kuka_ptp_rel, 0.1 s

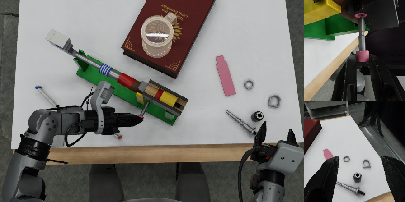R joints 54 -69 7 -47 55 -23 -50, 187 -284 211, 88 -32 -34, -35 -94 0, 53. L joints -29 41 -25 7 -89 67 -15, 234 20 134, 6 -91 -42, -27 -42 87, 14. Camera 125 -11 952, 18 -1 -98, -4 -100 0

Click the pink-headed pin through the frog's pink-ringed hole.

R: GRIP(53.5)
L: PTP_REL {A1 -0.60, A2 -0.31, A3 -0.24, A4 0.66, A5 0.19, A6 0.00, A7 -0.15}
L: GRIP(0.0)
